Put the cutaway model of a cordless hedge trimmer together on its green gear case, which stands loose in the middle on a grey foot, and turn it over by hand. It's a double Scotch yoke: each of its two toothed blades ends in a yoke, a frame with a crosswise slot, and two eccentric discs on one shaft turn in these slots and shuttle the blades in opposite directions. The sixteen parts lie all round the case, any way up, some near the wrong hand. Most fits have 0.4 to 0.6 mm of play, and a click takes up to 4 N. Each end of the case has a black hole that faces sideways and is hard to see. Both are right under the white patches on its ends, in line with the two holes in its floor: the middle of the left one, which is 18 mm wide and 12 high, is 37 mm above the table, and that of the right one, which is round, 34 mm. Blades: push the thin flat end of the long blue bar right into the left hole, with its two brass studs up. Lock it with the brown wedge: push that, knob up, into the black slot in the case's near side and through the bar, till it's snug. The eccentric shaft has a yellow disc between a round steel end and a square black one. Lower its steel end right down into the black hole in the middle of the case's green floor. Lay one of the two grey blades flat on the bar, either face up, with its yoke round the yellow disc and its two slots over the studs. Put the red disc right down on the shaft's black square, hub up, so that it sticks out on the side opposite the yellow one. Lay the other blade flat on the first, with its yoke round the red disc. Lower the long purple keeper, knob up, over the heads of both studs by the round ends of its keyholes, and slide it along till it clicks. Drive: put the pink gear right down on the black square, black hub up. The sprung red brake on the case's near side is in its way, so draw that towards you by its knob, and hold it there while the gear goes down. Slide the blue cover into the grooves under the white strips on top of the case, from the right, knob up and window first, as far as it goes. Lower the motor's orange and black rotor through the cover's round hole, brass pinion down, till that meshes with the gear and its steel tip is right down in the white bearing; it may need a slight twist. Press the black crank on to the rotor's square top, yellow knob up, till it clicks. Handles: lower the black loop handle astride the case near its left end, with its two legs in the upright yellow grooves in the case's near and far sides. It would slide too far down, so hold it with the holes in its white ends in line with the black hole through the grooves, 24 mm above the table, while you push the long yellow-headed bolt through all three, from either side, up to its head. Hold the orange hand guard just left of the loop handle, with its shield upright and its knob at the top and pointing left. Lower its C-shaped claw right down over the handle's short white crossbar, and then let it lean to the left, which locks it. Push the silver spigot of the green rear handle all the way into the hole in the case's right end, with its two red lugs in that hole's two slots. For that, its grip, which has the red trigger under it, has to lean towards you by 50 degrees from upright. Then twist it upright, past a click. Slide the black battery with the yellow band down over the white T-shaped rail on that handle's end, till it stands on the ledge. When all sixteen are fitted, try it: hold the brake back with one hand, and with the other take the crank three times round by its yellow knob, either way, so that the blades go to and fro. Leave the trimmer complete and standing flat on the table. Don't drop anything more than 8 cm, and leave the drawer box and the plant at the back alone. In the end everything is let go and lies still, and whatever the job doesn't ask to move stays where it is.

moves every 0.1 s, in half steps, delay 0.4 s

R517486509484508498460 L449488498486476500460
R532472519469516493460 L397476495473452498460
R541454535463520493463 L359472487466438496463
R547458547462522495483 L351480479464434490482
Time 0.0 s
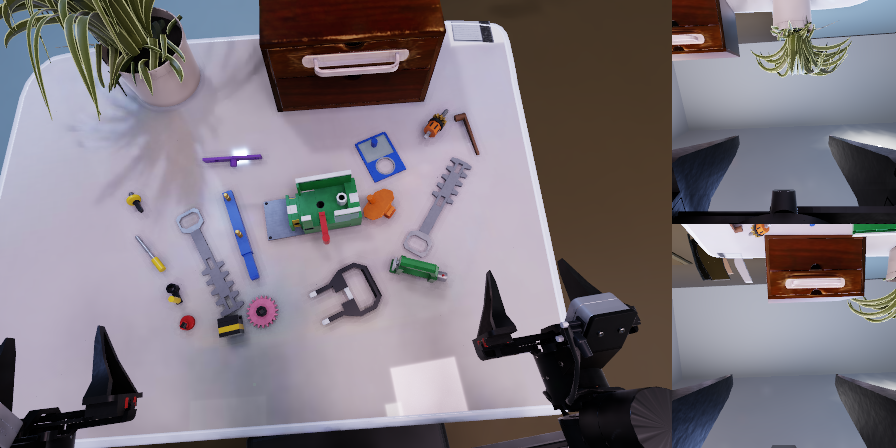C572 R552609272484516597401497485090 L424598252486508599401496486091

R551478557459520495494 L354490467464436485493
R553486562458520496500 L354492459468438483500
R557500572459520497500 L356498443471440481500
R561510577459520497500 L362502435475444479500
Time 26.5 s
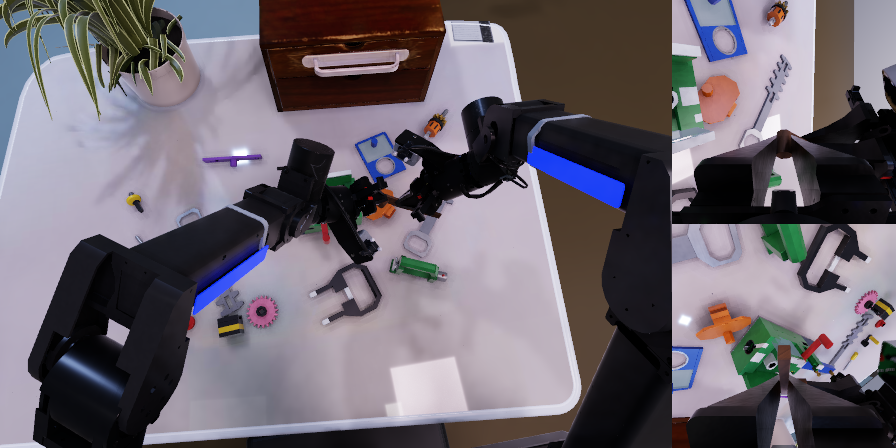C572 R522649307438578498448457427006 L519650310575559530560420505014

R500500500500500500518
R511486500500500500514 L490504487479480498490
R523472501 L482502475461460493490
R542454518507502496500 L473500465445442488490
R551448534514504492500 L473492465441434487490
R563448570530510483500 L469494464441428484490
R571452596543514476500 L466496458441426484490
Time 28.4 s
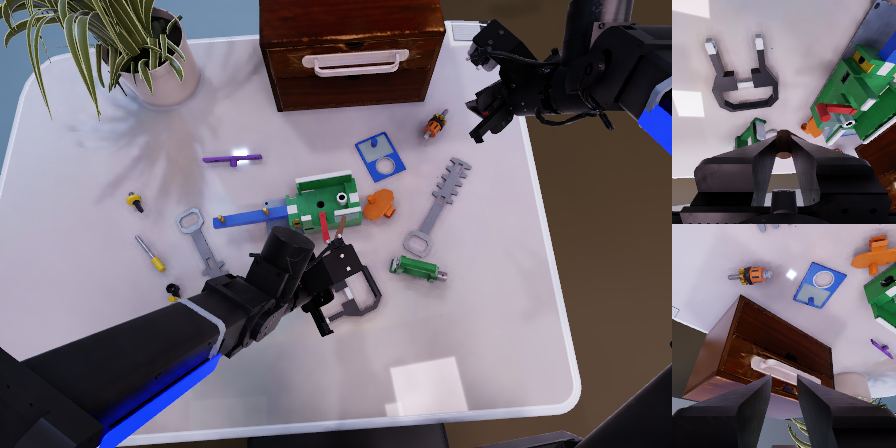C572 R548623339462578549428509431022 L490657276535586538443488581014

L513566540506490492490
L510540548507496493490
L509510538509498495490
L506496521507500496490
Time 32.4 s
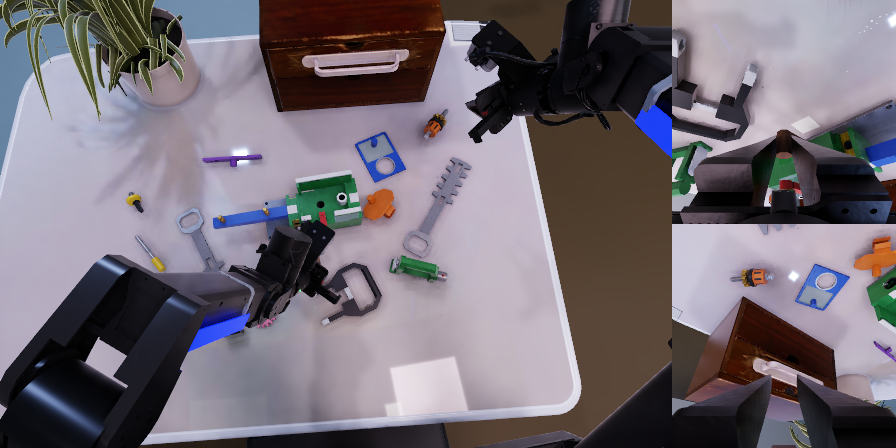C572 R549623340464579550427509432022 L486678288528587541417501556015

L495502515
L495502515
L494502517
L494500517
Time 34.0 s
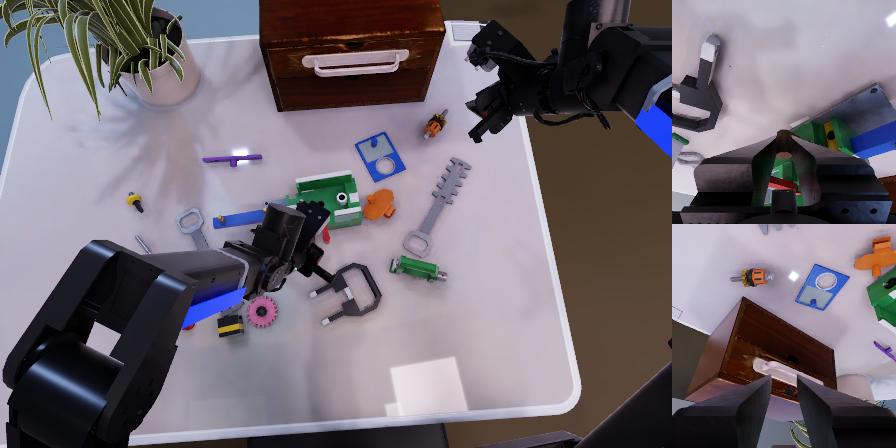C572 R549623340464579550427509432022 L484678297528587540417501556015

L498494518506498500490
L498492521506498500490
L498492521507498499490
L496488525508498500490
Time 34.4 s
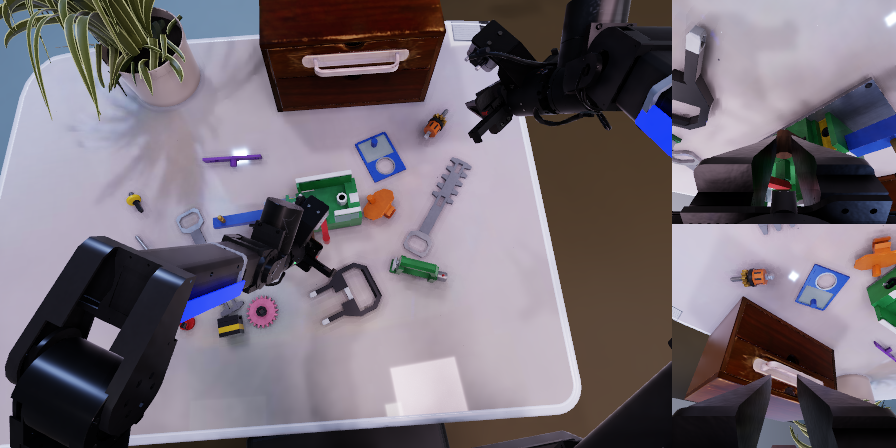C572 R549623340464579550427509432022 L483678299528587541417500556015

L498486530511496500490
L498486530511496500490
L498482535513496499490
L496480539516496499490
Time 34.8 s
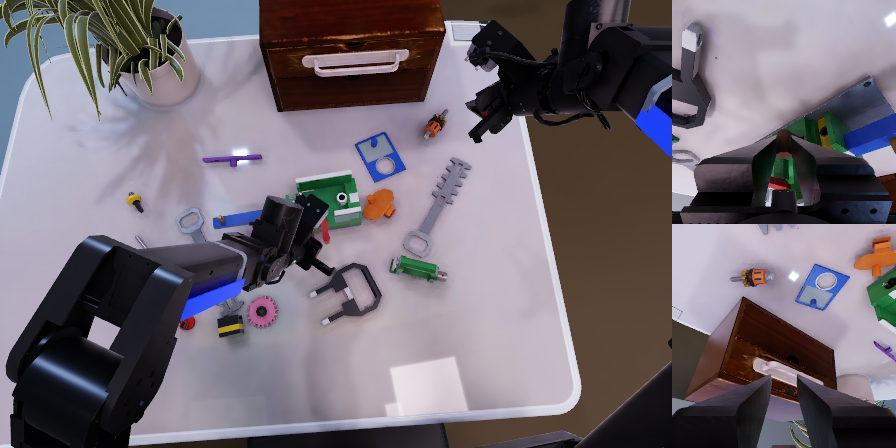C572 R549623340464579550427509432022 L483678300528587541417500556015

L496480539516496499490
L497480538514496500490
L497480538514496500490
L496480537514496500490
L496480537516496499490
L496480537516496499490
L498480535514496500490
L500500500500500500490
hold
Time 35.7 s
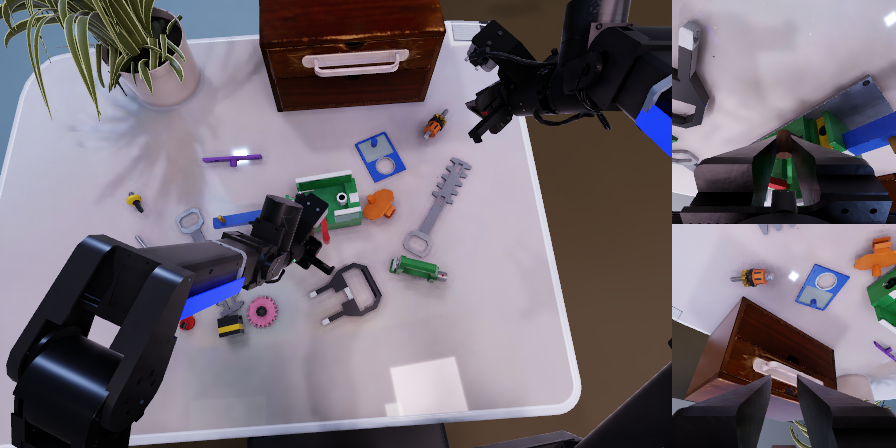C572 R549623340464579550427509432022 L483678300527587541417500556014

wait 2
L501500501
L504500502
L503496506503500497490
L501494513504500499490
L501492513
L501490518507498499490
L499488523510498499490
L501486524510498499490
L499482528513496499490
L498480532514496500490
L498480535514496500490
L498480535514496500490
L496480534514496500490
L496480534514496500490
L498480535514496500490
L498480535514496500490
L496480534514496500490
L496480534514496500490
L498480535514496500490
L498488521508498500514
L500496508503498500507
L493478498
L484468477
L452458484500486503500
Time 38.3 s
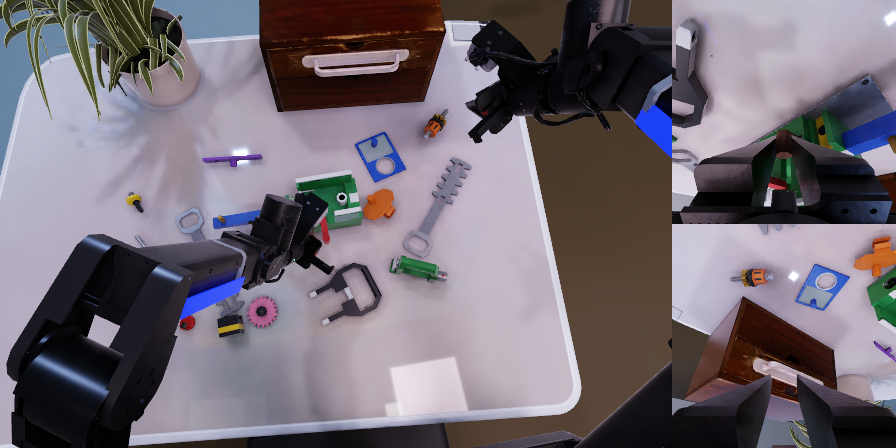C572 R549623340464579550427509432022 L483678301528587541417500556015

L420464493498472504500
L378478519501452507500
L360490533503442506500
L354502525503436506500
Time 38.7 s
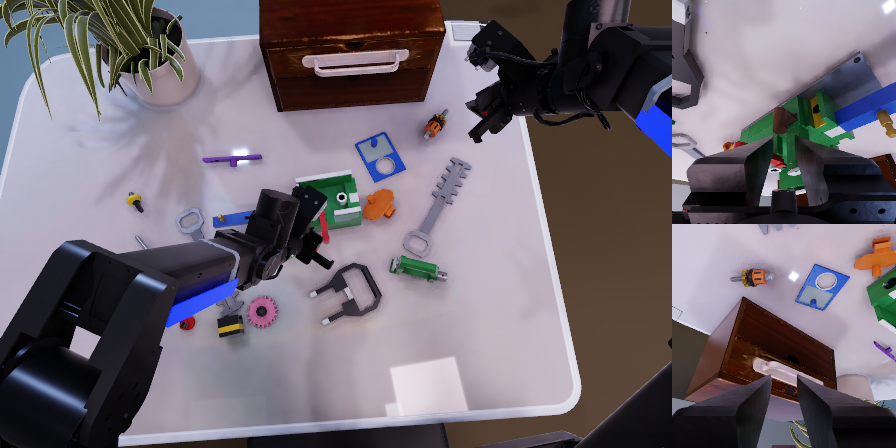C572 R549623340464579550427509432022 L482669303528584547416497554021

L354502520504436504500
L352516513507436502500
L351532508510436502500
L352556494510436502500
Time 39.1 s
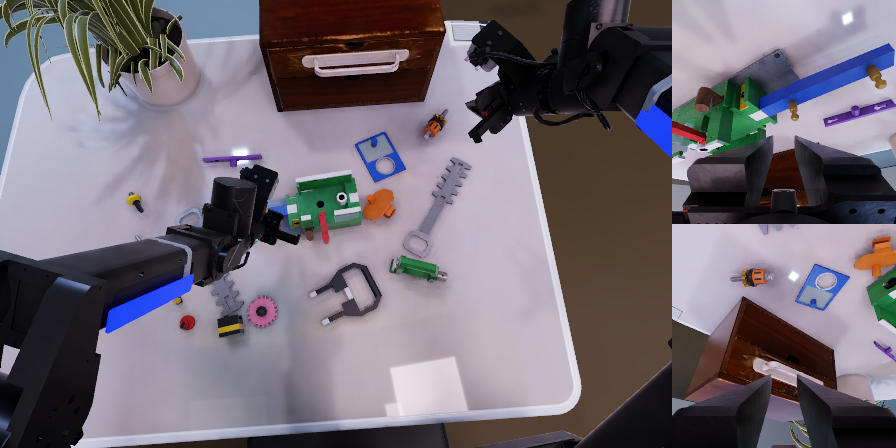C572 R549623340464579550427509432022 L456663312505579561403490522021

L356570484511438500500
L358572475514440500500
L358572466514442500500
L375572472513452499500
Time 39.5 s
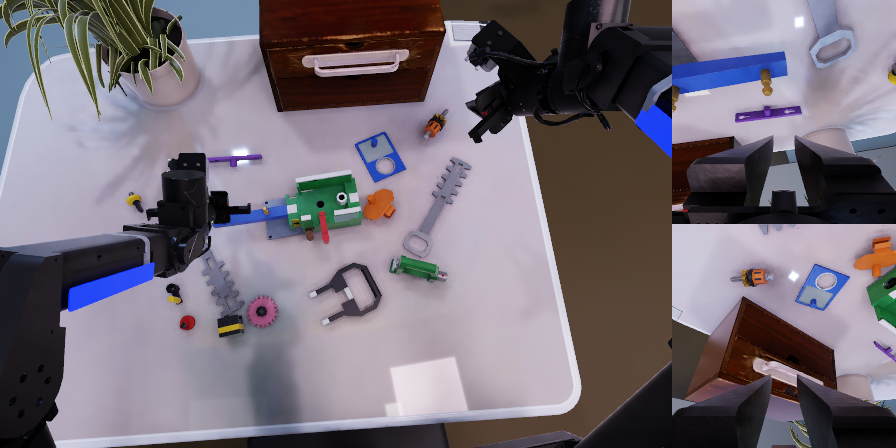C572 R549623340464579550427509432022 L427664318477571566403487480021

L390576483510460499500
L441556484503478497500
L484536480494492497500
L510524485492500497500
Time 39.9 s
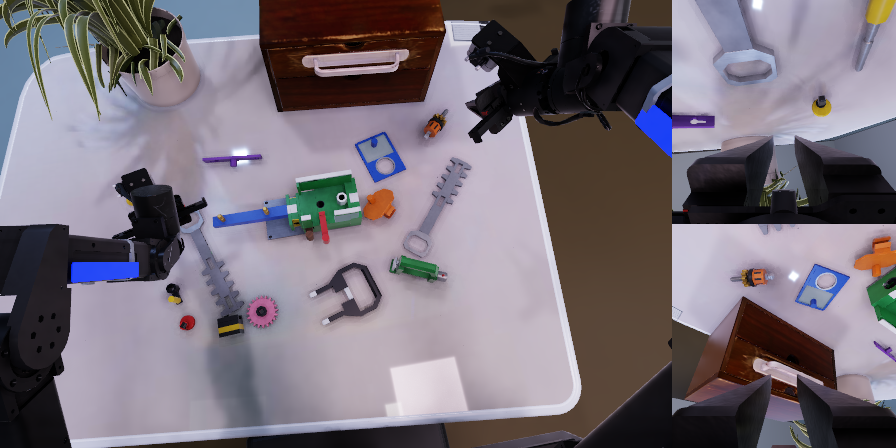C572 R549623340464579550427509432022 L403673316454563563415489449021

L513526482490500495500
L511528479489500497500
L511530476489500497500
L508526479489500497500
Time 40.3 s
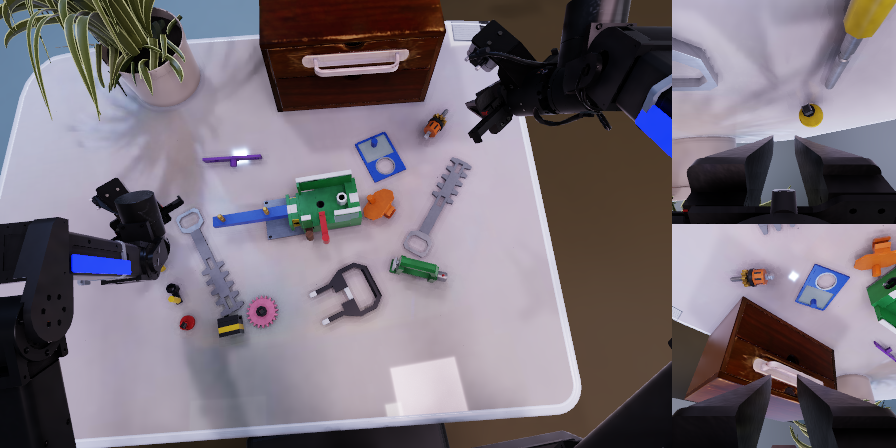C572 R549623340464579550427509432022 L391678317445557561423493437021

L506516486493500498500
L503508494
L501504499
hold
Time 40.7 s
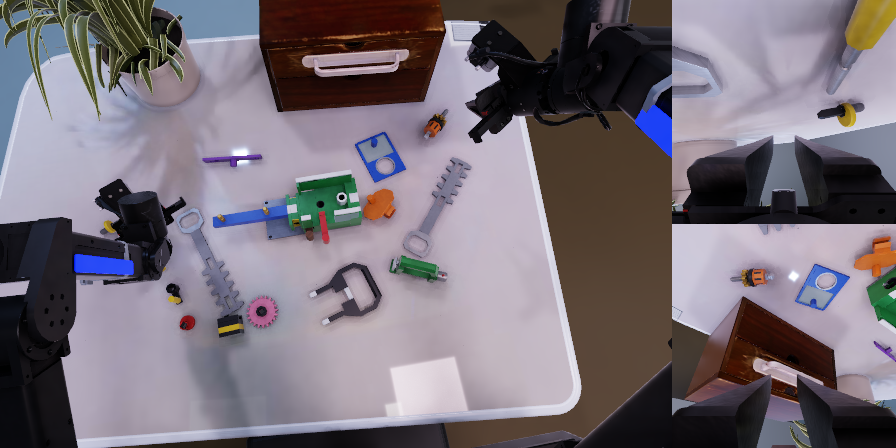C572 R549623340464579550427509432022 L392680315446560559423491437021

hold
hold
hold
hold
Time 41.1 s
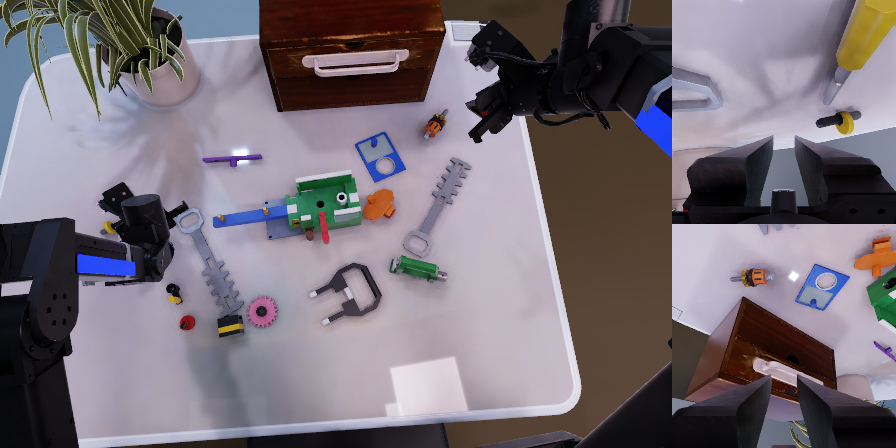C572 R549623340464579550427509432022 L392681314446561558423491437021

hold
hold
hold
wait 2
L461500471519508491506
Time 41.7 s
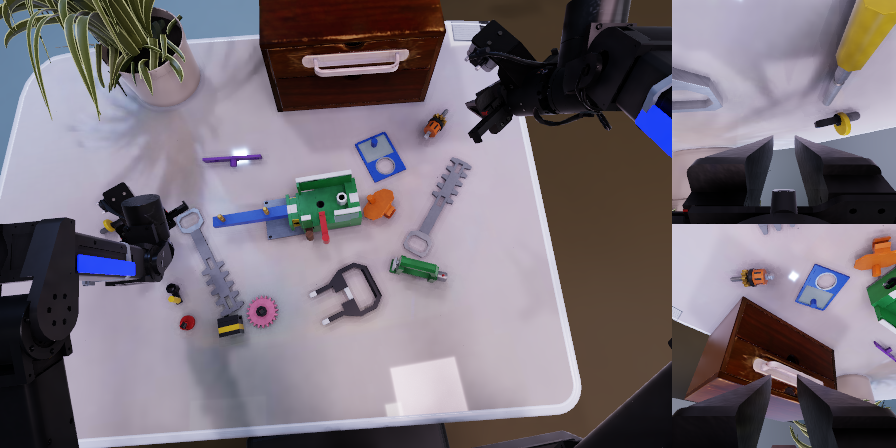C572 R549623340464579550427509432022 L392681314446561558423491437021

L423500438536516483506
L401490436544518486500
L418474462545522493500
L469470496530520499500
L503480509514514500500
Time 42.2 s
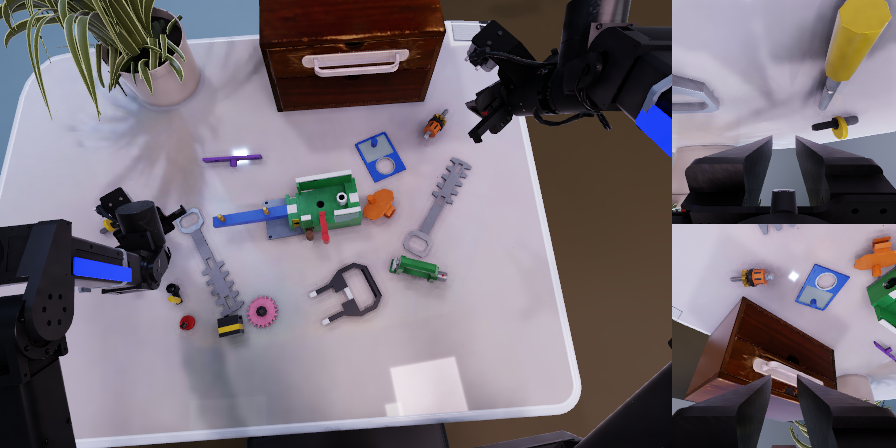C572 R549623340464579550427509432022 L386683308452559565420502440026

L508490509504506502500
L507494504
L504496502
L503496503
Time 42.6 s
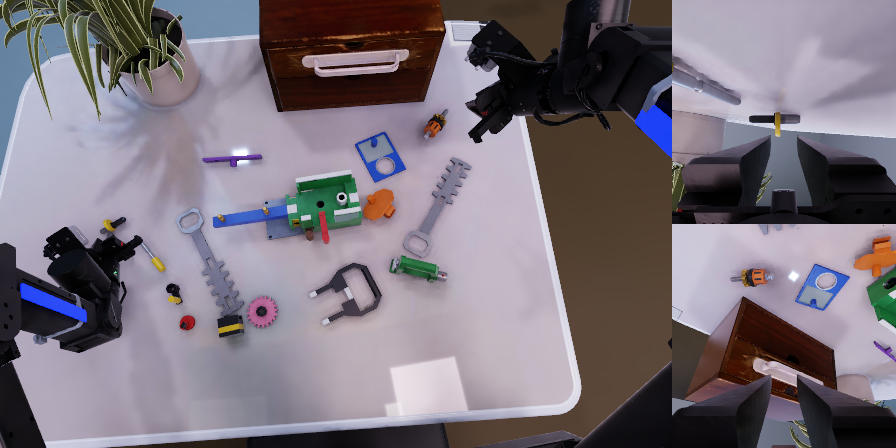C572 R549623340464579550427509432022 L375680302459547578417515447026

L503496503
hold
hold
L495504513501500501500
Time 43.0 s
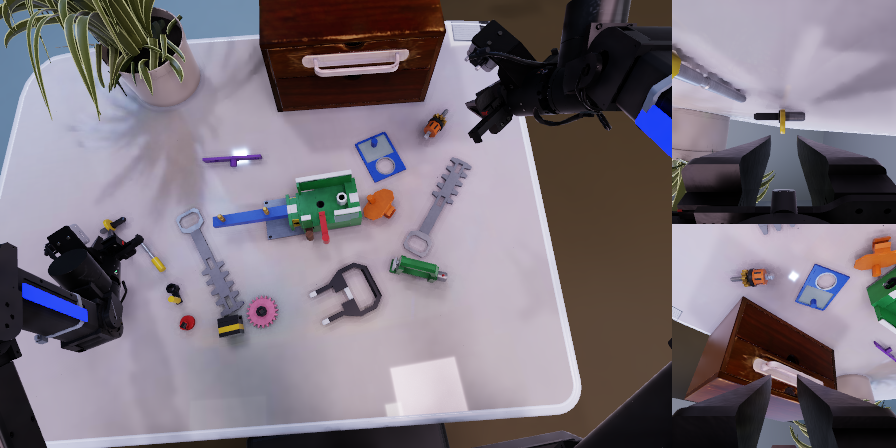C572 R549623340464579550427509432022 L376680303460547579416516448026

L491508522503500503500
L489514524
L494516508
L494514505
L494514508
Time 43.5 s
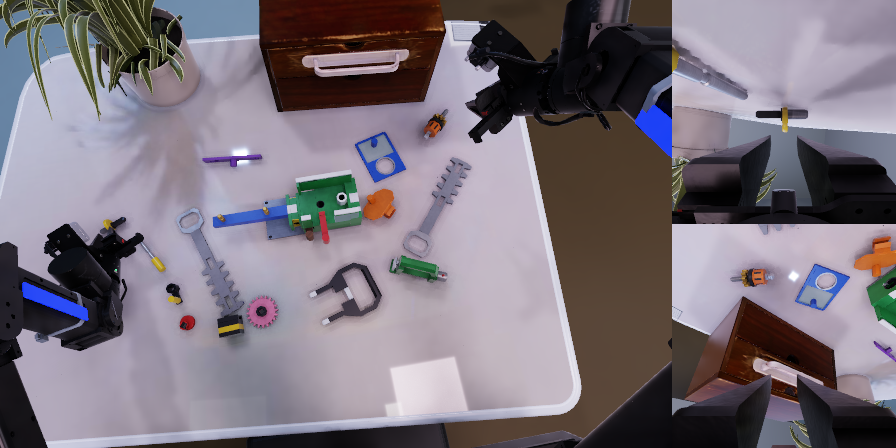C572 R549623340464579550427509432022 L375679306460544580415516449026

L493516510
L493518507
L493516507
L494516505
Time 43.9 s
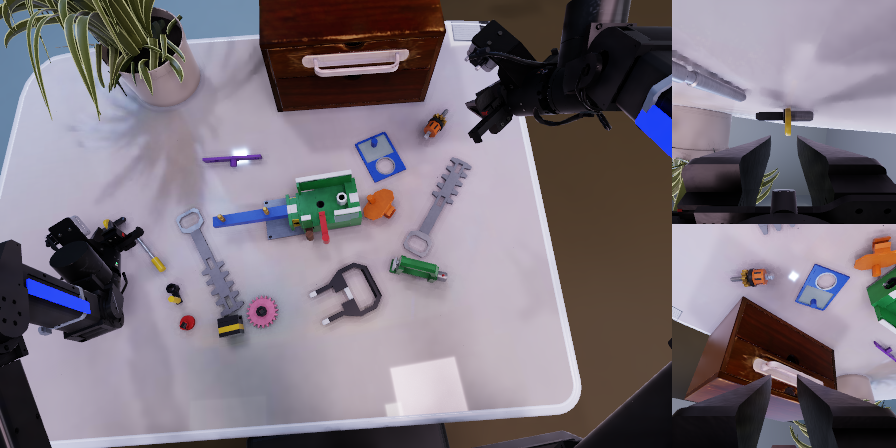C572 R549623340464579550427509432022 L374681308460544580415515449026

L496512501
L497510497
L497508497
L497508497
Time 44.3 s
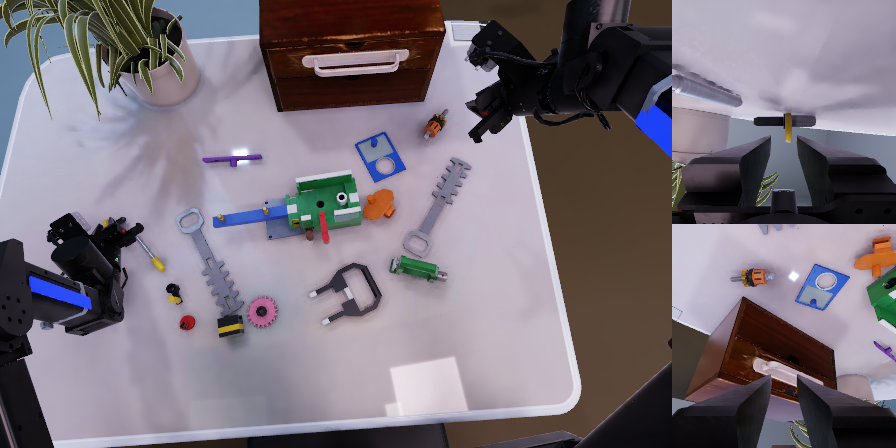C572 R549623340464579550427509432022 L373682311460544580415515449026

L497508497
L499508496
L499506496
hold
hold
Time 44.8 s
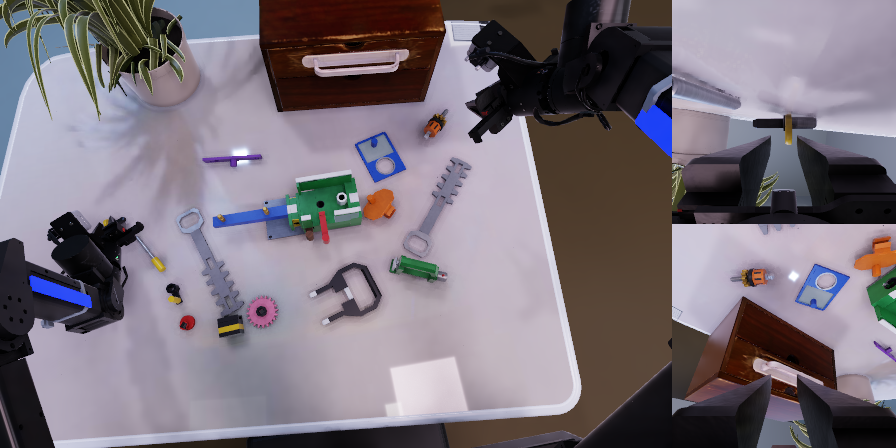C572 R549623340464579550427509432022 L373683311460544580415515449026

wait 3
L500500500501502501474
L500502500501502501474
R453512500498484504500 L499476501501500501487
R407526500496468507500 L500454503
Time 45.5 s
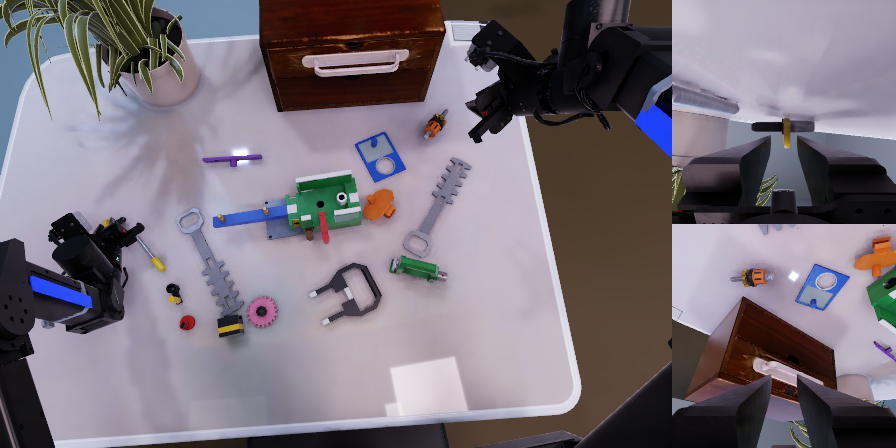C572 R549623340464579550427509432022 L373683310460545580415515449026

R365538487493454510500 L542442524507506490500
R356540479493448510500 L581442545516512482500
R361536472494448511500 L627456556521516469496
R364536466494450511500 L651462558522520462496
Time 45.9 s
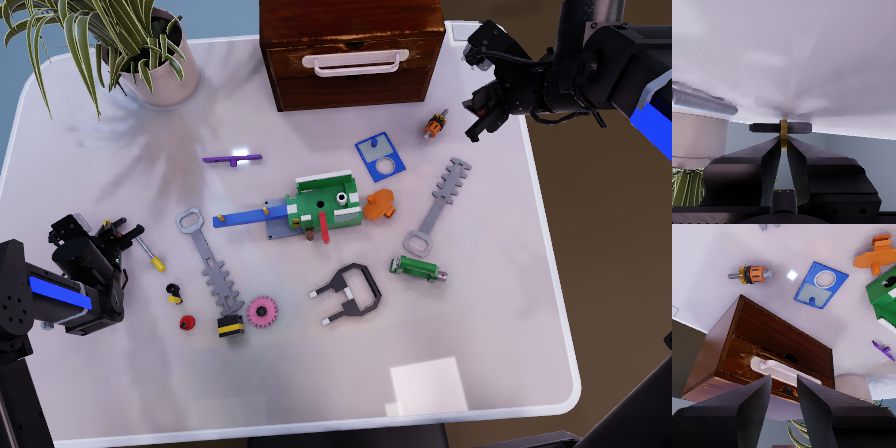C572 R542625341459578546433508427022 L373681310460546579415515449006

R364536455494450511500 L657458553522520460496
R366536448494450511500 L653454546522518460496
R369534439494452511500 L656452537521518458496
R373534433494452514500 L658452527517518457496
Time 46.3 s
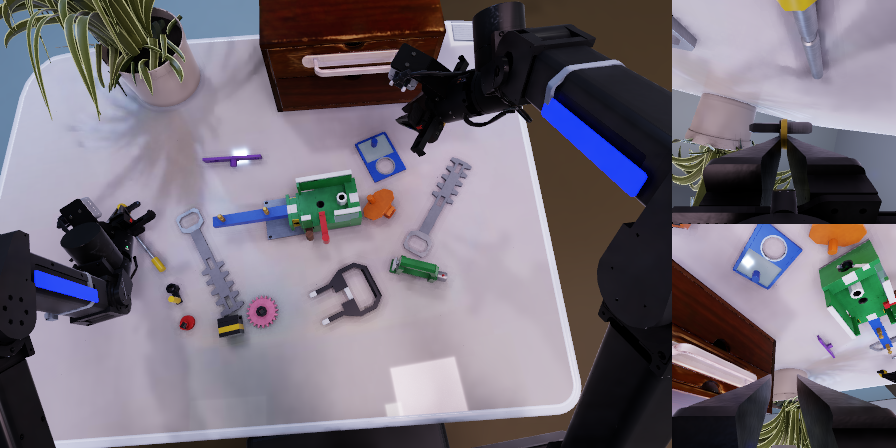C572 R516632336442577527459501409022 L393673318474543586414531459006

R384540439495460513500 L659450518514520457496
R394548446495468510500 L660450512513520455496
R439534470497484506500 L660450501510522455496
R476512487500494503500 L657448492508522454496
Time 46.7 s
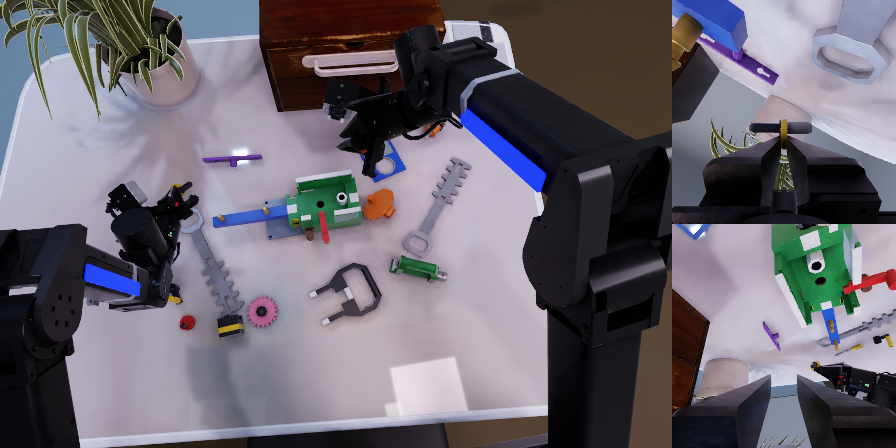C572 R494638327432573508484496401022 L418668324492538592420553471006

R503496503 L649448483504522455496
R506498503 L642448479503520456496
L585464486502512473496
L534480495503504486496
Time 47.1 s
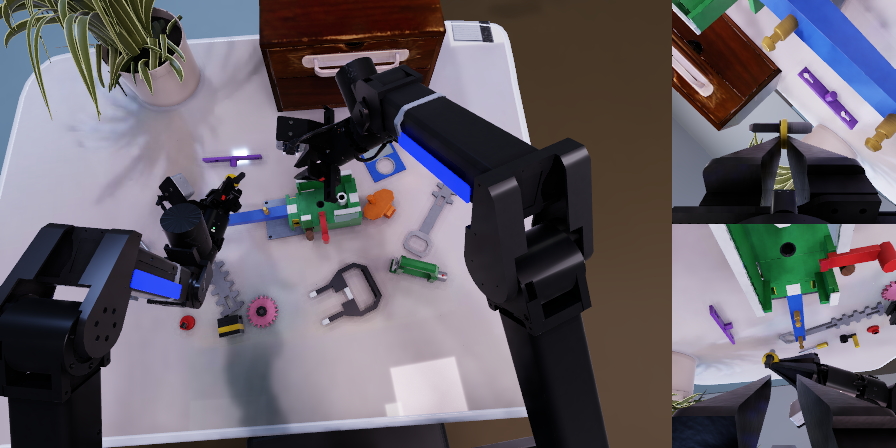C572 R478645318429570494502494400022 L452660325517531593437576486006

L497490503
L496492504
L499492501
L499492501
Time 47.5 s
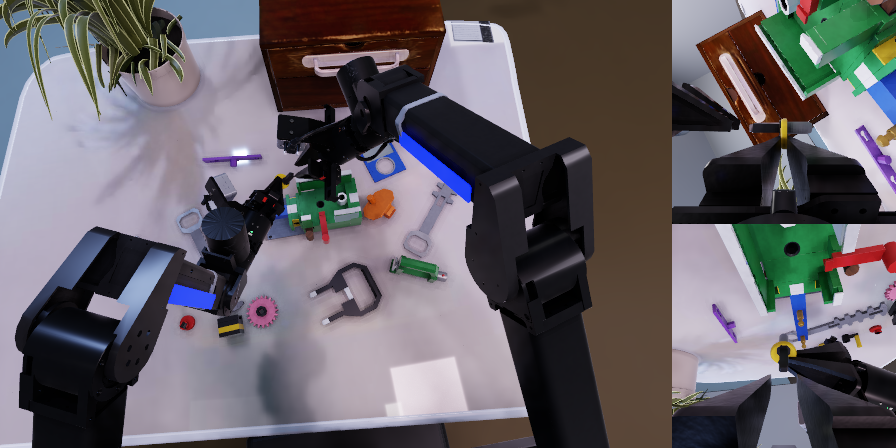C572 R478645319428570495501494400022 L470654322532527591451587492006

L499494501
L500496503
hold
hold
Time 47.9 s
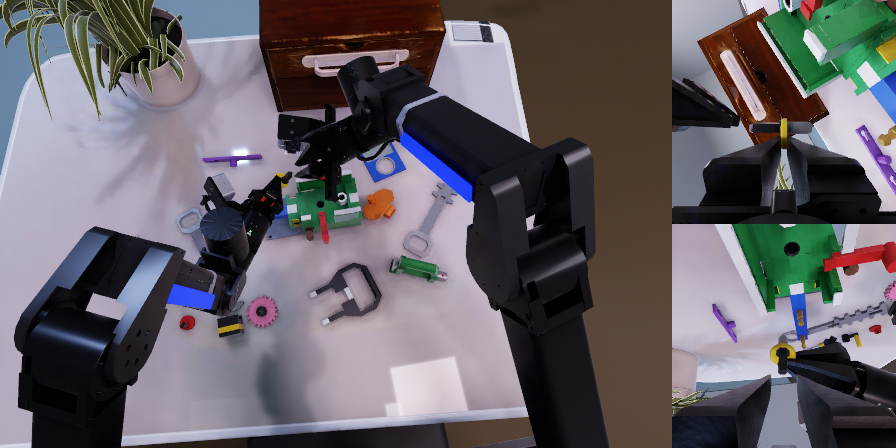C572 R478645319428569495501494400022 L470654322531526591451587492006

R492508500500496500500
R484512501503496500500
R482518501503494500500
R483516499
R486516500
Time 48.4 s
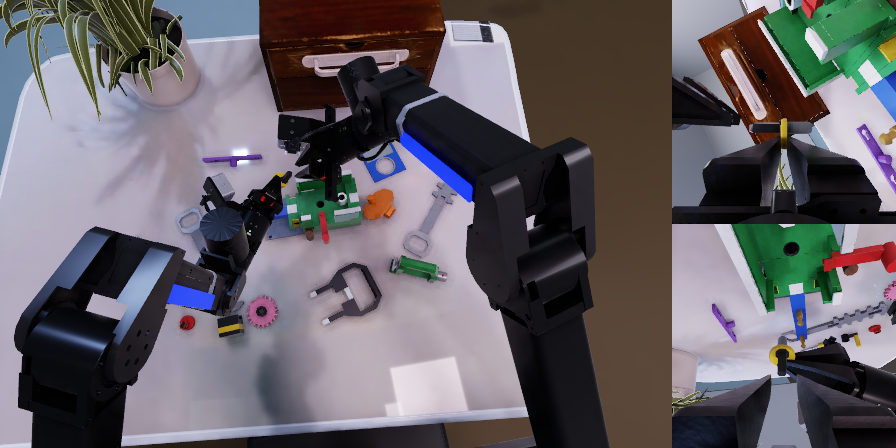C572 R478645319428569495502494400022 L470654322531525592452587492006

R487514498
R484518498
R483518499
R484516501
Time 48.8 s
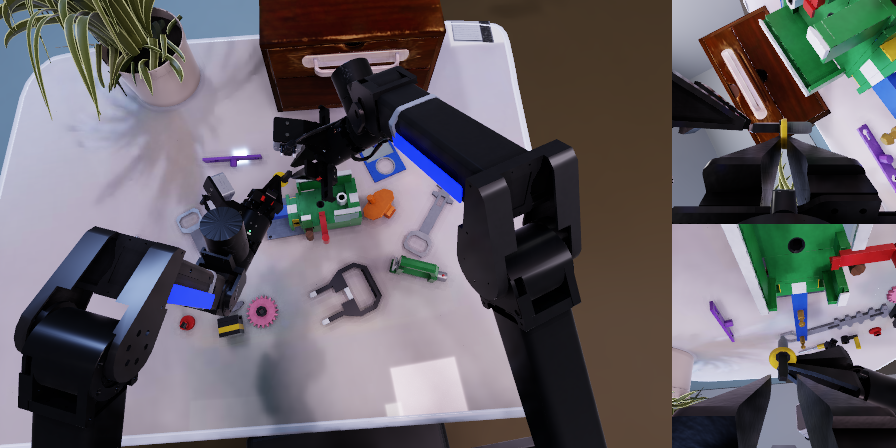C572 R476647319428569494504495400022 L470654323531525592452587492006

R490510501
R494508503
R497506503
R497506503
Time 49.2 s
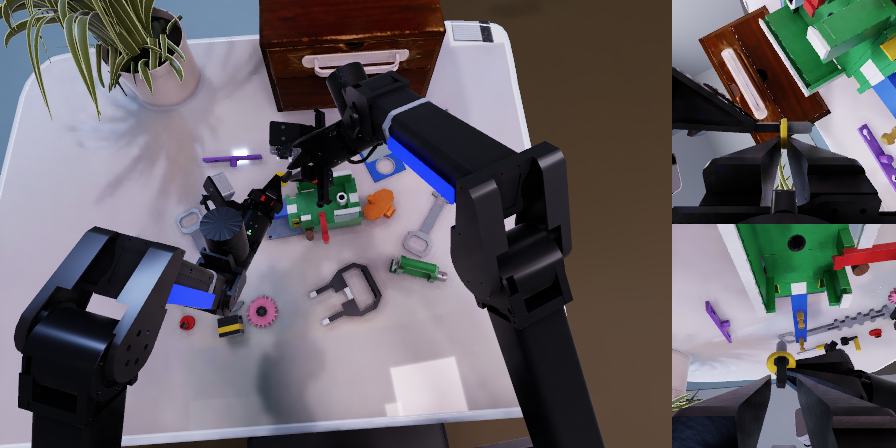C572 R474649318428569493505495400022 L470654323531525592452587492006

R497508503
R497508503
R499506501
hold
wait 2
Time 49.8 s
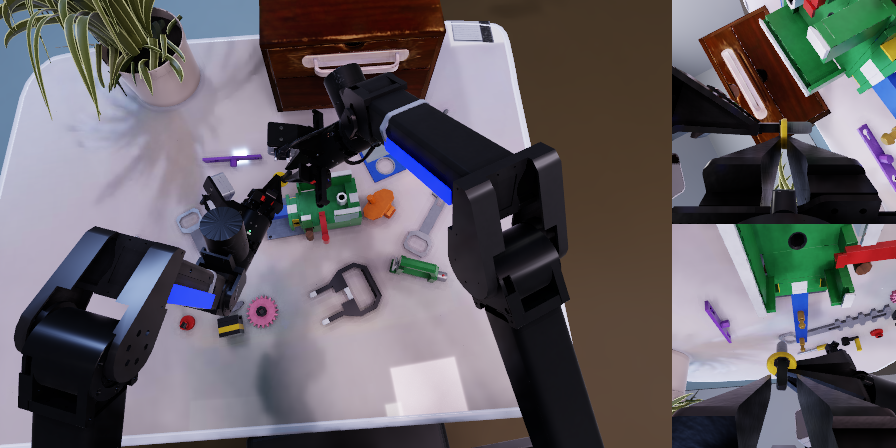C572 R474649319428569493505496400022 L470654323531525592452587492006

R500500500500500500478
R500500500500500500478
R500500500500500500490
R499500499500500500492
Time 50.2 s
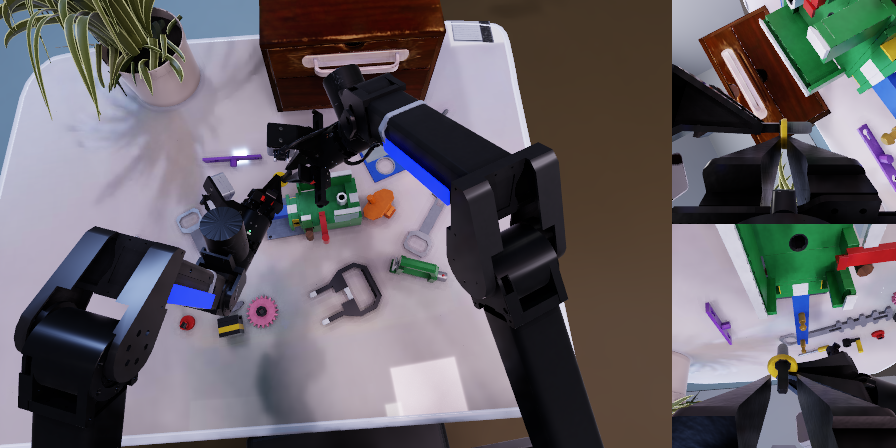C572 R474650319428569494505496400022 L470654323531525592452587492006

R499500499500500500492
R499500499500500500492
hold
hold
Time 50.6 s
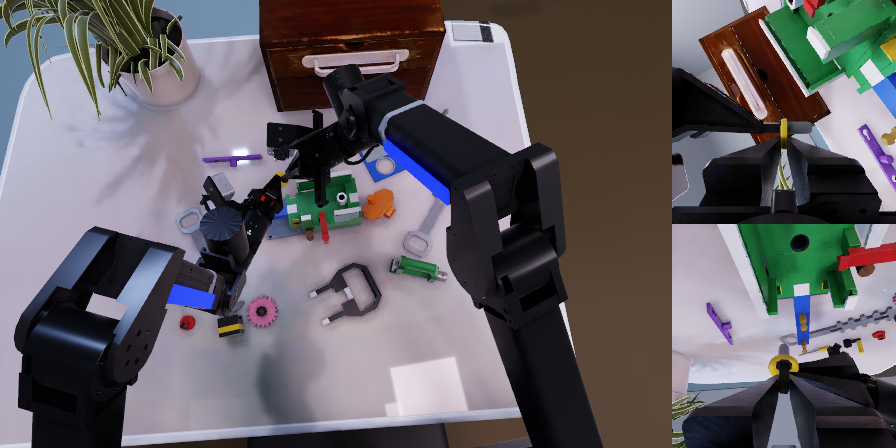C572 R474650319428570494504496400009 L470654323531525592452587492006

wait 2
L500498500500500500518
L501498501500500500518
L495494483500500500514
L488490464
R528514495507496469492 L457496469494494503500
R553530489512490437492 L427502486490488504500
R571534480517482421492 L388516518481478507500
R576536470514478421492 L372530539473474506500
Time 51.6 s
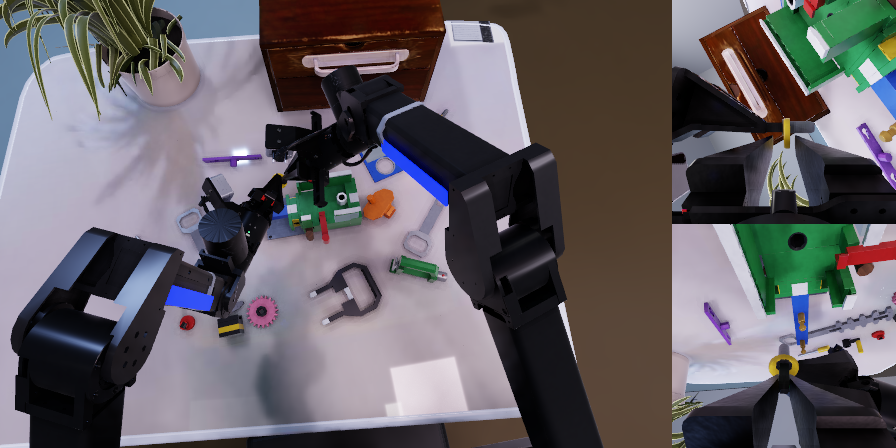C572 R473650318428570494505496400009 L469653320531526592452587492022

R556552478506484448492 L360532544469470508500
R530564494502492476492 L357530535467470506500
R511546500 L357526520467470503500
R506520503 L351524511466470502500
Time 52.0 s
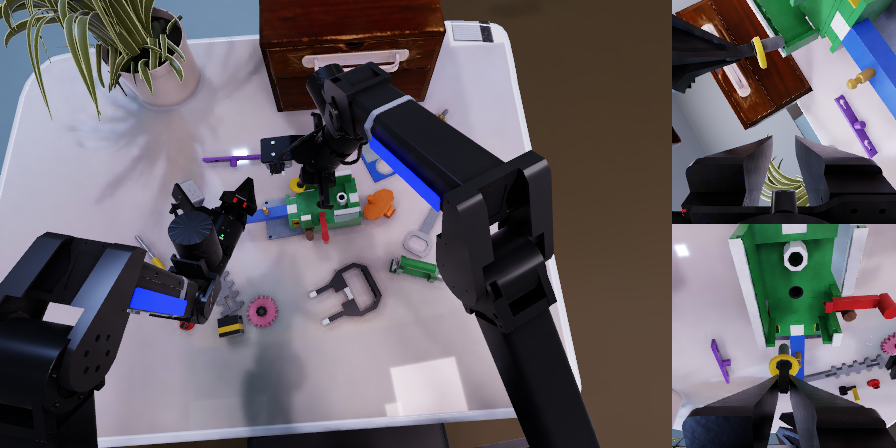C572 R482654316457590497511501401009 L453653321520532593451585481022

R501500504 L350516498467470500500
R503500503 L349510488466470499500
R503500503 L354504473468470498500
L357500465468470495500
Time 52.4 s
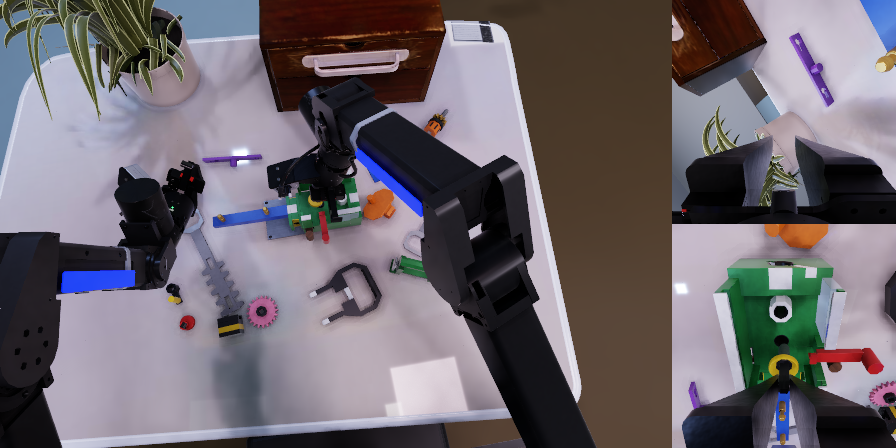C572 R487663314473596496516500401009 L422656328499550587455577455022

L361494452469468493500
L363488442469468493500
L369482431469468491500
L374478421471468489500
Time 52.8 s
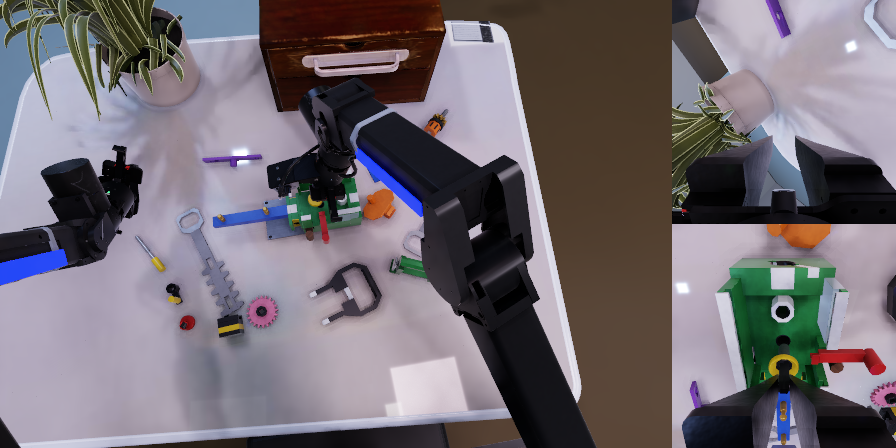C572 R487663314473596496517501401009 L397656327484563576466569436022

L387474412472468488500
L399472411475470488500
L447484443483482491500
L484498474490494495500
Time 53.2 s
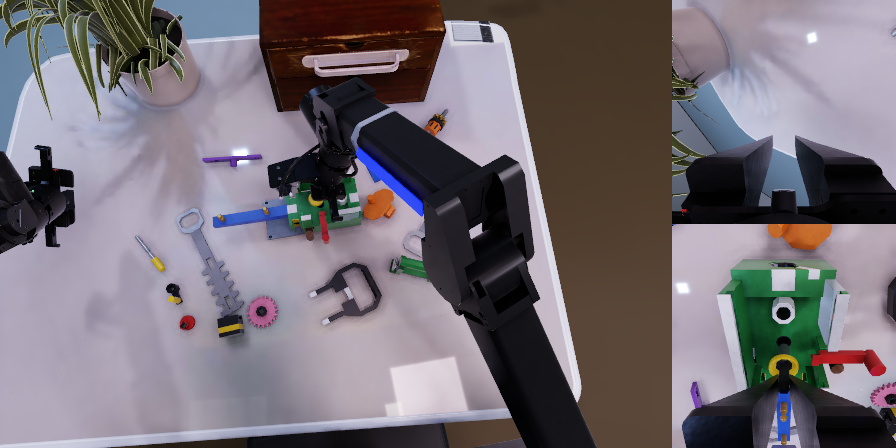C572 R487663314473596496517501401009 L370652317473575560483558420022

L509506495494500497500
L508504500
L504502499
L504504499
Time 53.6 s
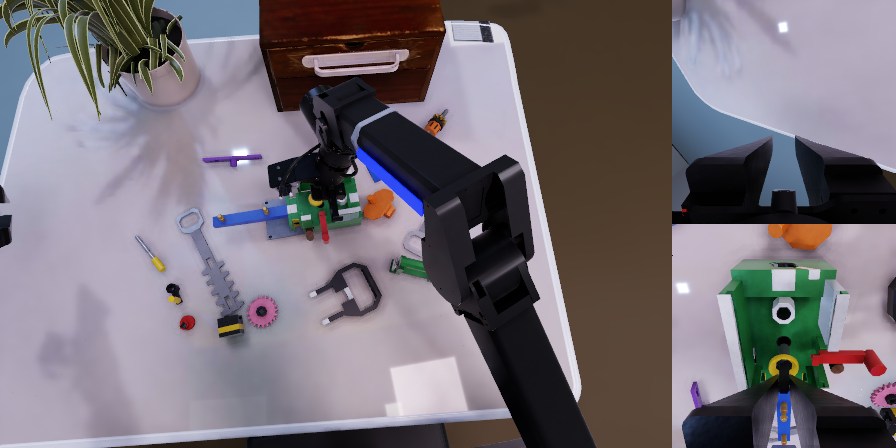C572 R487663315473596496517501401009 L353647304468583546500548412022

L503504497
hold
hold
hold
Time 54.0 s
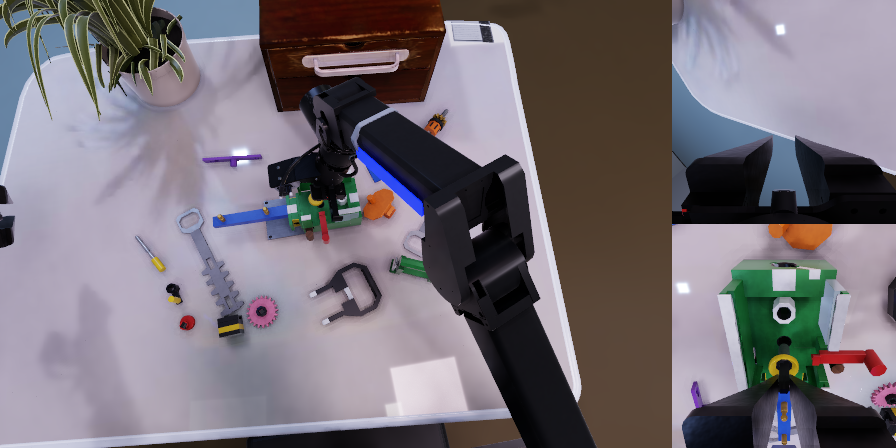C572 R487663315473596497517501401009 L354647304469583545499548412022

R500502500
R501504499500502497492
R501506499
R501508499
R499510499
R497510497
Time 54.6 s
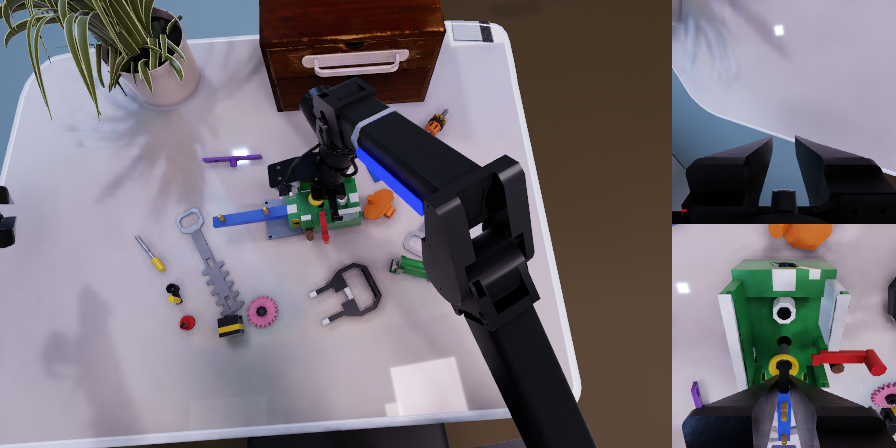C572 R487663315473596497517501401009 L355647304469584545499547412022

R499510499
R499508499
R500512497
R499512496
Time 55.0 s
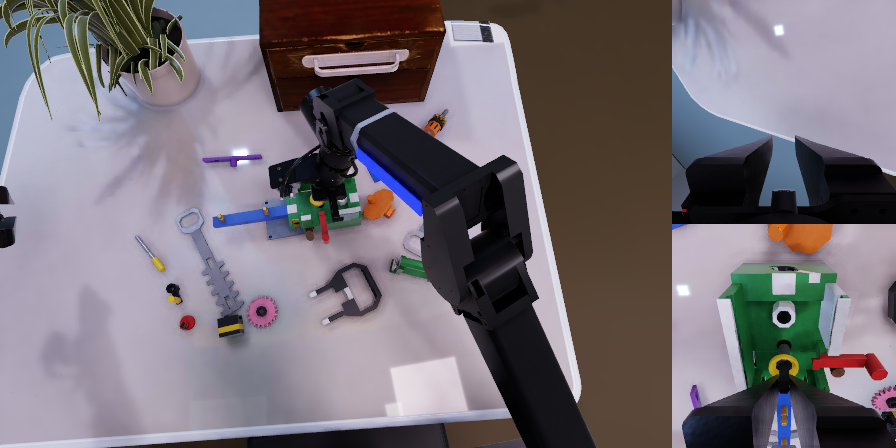C572 R488665315474597497517501401009 L355647304469584545499547412022

R499512496
R500512497
R500516497
R500520497
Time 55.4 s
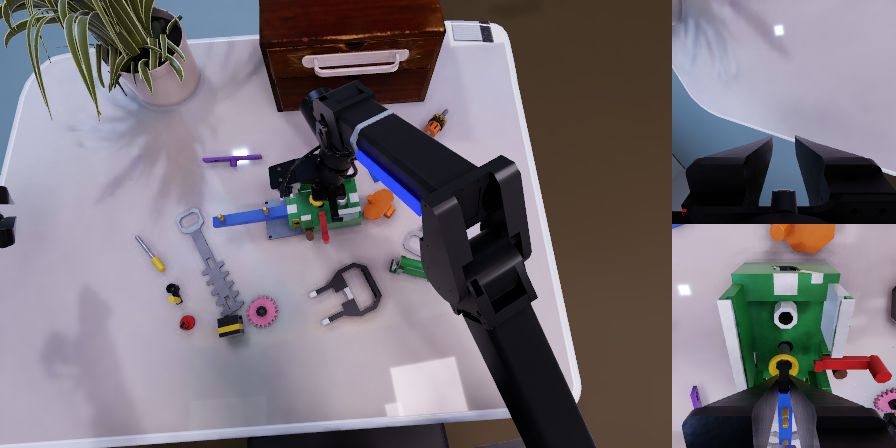C572 R487665315474596497516502401009 L355647304469584545499547412022

R499516499
R500516500
R501518499
R500518500
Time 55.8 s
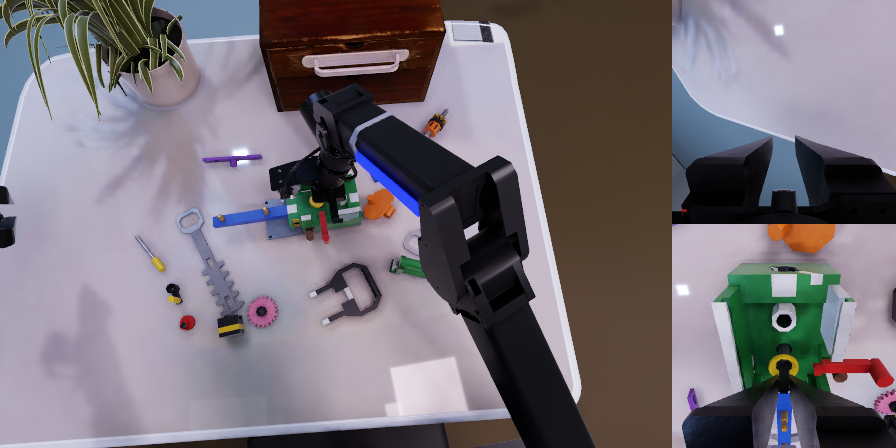C572 R487667315474596497517501401009 L355647304469584545499547412022

R503516497
R503518494499500499492
R504514496
R503508497
